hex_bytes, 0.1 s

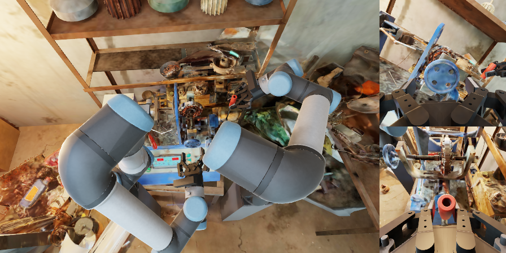R 183 800 556, -69 73 -2, -5 -3 100, 30. L 0 856 341, -4 1 100, 85 -53 4, 85. Camera 1027, -1 88 48, 100 1 0

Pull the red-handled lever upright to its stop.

8017F080080980E7E0A577F88027FF7FC7FD7F7015
